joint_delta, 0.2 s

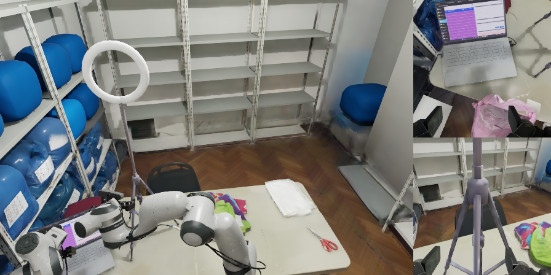R joints 52 19 4 -95 -68 95 114, 557 61 428, 72 -57 -39, -62 -78 -2, 89. L joints 9 -64 4 -164 -1 127 11, 343 383 395, 46 1 -89, 1 -100 -1, 89. Camera -523 52 1411, 78 -33 -52, -40 -92 -2

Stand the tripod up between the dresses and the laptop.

done
